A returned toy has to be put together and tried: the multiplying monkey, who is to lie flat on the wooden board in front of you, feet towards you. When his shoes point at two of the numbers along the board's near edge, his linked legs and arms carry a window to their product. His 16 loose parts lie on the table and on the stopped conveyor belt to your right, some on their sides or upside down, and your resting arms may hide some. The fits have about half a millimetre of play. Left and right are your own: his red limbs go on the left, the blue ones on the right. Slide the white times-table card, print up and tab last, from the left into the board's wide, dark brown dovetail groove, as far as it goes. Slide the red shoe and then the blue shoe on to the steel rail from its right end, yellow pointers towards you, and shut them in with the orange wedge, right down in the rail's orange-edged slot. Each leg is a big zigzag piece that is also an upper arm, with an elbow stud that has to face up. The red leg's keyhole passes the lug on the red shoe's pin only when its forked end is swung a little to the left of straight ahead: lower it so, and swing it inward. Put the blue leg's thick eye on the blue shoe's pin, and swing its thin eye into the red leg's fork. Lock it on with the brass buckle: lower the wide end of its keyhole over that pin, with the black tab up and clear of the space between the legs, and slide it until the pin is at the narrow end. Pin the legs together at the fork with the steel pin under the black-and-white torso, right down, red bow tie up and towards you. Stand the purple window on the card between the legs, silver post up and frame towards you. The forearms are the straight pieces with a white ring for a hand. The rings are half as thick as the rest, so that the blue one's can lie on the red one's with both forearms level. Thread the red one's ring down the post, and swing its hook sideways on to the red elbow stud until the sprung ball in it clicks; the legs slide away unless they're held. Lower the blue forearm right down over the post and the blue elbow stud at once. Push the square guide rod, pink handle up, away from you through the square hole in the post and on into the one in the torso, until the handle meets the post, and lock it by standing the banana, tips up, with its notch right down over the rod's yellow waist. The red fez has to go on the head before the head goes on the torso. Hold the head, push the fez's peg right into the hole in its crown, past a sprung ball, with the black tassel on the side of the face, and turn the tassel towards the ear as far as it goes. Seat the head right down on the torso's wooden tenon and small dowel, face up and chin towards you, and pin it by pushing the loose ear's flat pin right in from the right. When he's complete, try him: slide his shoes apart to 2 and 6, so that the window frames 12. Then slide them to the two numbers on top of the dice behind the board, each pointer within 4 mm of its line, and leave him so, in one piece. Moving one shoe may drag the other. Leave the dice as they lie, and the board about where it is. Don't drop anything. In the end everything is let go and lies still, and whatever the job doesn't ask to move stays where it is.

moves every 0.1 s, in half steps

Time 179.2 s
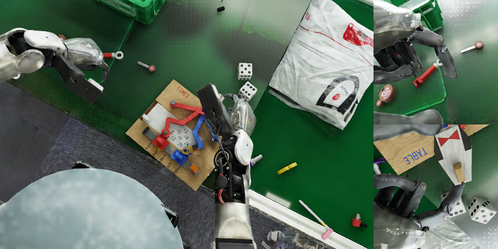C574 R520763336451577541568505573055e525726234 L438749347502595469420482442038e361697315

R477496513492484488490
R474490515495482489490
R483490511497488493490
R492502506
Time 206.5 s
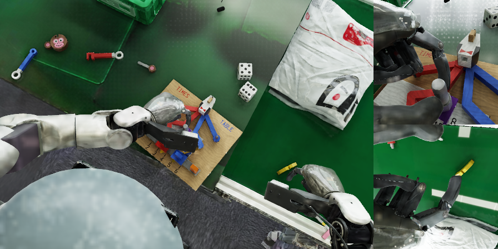C574 R566753276470595488505514599043e581715192 L498771321538590480443506418012e402725302

R513504494496502495500 L500508496
R513504494 L501506497500498500492
R513504494496500495500 L502504499503498501492
R512502497496500495500 L502504499
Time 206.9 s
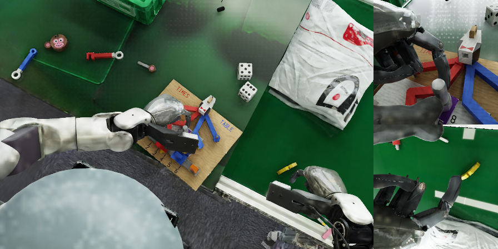C574 R568754275472595486506516598043e581715192 L498772321538590481444507417012e402726301

R508500498
R504502498 Le502506490
Le502506490
hold
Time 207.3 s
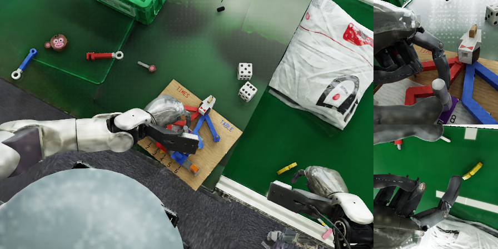C574 R568754275473595485506517598043e581714192 L498772321538591482444507417012e402726300

hold
hold
hold
hold
hold
